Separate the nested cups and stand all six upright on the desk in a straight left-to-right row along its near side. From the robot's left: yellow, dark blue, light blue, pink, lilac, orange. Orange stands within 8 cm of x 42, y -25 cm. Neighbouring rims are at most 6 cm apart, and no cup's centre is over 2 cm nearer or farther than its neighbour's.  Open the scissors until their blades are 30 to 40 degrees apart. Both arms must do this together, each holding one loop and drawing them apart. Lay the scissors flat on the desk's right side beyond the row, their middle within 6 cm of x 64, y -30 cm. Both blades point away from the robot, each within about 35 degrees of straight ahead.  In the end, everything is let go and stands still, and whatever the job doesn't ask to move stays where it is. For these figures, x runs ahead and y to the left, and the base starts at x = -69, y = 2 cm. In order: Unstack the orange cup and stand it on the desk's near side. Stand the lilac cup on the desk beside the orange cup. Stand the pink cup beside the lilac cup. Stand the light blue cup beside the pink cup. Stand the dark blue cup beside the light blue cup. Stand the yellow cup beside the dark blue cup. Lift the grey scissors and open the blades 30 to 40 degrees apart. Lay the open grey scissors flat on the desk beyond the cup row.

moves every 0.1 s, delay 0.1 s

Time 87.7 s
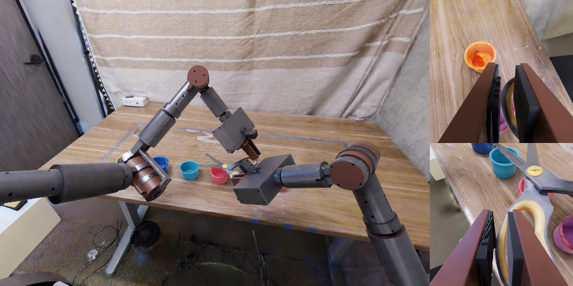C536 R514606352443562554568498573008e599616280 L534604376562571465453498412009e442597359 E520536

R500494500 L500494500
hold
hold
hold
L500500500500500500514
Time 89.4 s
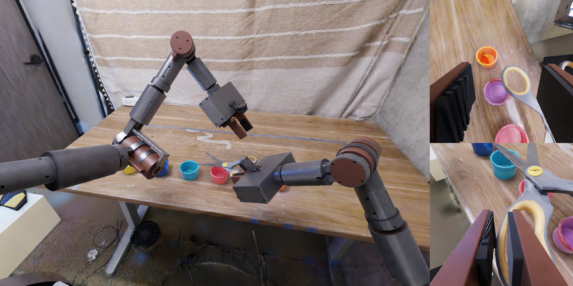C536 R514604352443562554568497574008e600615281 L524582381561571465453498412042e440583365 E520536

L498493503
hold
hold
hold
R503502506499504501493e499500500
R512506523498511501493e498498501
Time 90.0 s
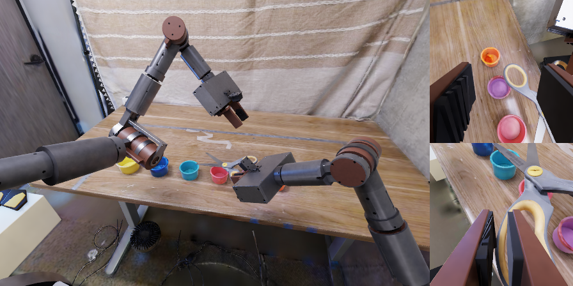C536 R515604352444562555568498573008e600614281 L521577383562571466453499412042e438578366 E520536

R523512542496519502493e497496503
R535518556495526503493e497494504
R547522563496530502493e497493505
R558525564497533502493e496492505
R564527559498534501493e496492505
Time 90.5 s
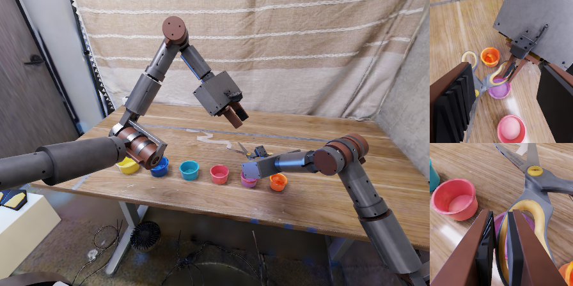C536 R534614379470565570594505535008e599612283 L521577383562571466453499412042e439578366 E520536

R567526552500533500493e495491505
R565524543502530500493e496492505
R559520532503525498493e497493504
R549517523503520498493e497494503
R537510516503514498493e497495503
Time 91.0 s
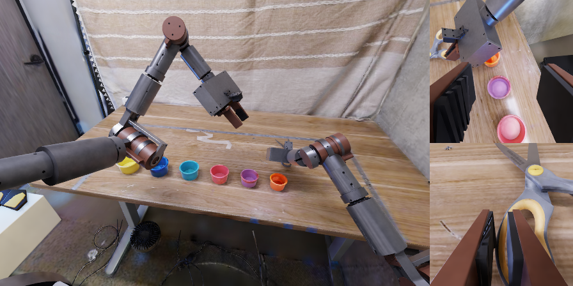C536 R568627404514562577598504479008e597609285 L521577383562571466453499412042e439578366 E520536

R521506508501507499493e499497502
R506501502e500499501
R501500500
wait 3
R500506500
R500512499
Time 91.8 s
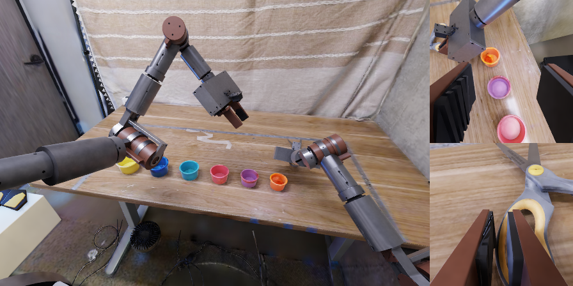C536 R576629407522560577595504470008e597608286 L521577383562571466453499412042e439578366 E520536

R499510499
R500505500500499500514
R500501500500499500514e505500500
R500500500500500500505
hold
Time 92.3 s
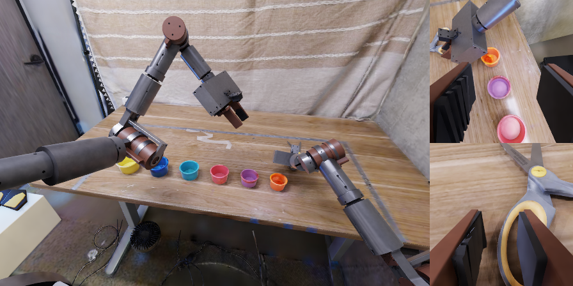C536 R575633407521560577596504471022e597609285 L521577383562571466453499412042e439578366 E520536

hold
hold
R499491495
R497482490
R496474487500500500521
R496470485501500500521
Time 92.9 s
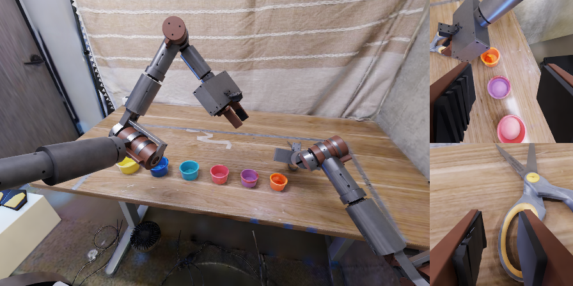C536 R575628404521561577595504470030e598609285 L521577383562571466453499412042e439578366 E520536

R496469484
R495468484e507491506
R497481492e507492505
R500493500
hold
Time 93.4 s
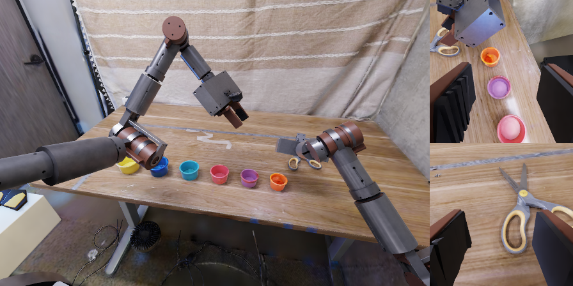C536 R573614397521559578596504471043e600606287 L521577383562571466453499412042e439578366 E520536

hold
hold
hold
hold
hold
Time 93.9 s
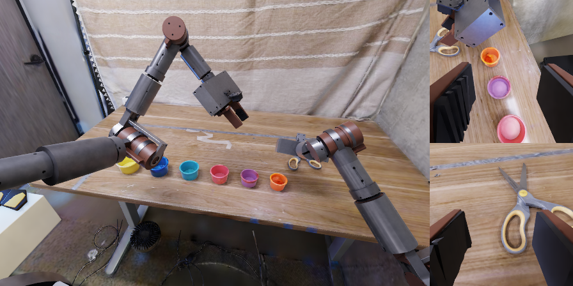C536 R573614397521559578596504471043e600606287 L521577383562571466453499412042e439578366 E520536

hold
hold
hold
hold
hold
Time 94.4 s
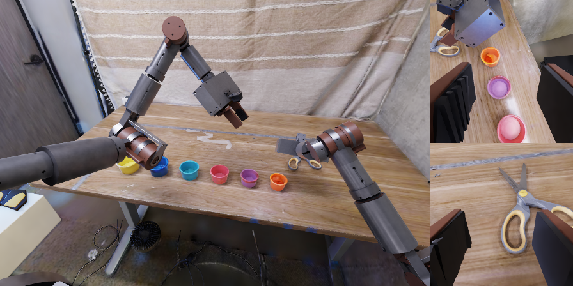C536 R573614397521559578596504471043e600606287 L521577383562571466453499412042e439578366 E520536

hold
hold
hold
hold
hold
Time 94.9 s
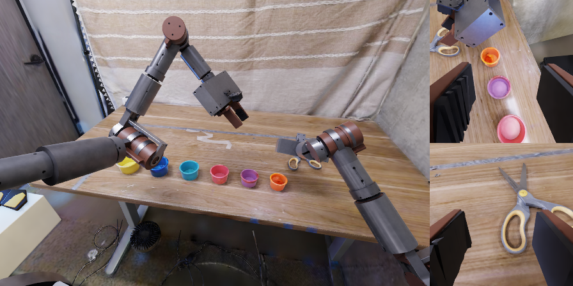C536 R573614397521559578596504471043e600606287 L521577383562571466453499412042e439578366 E520536

done
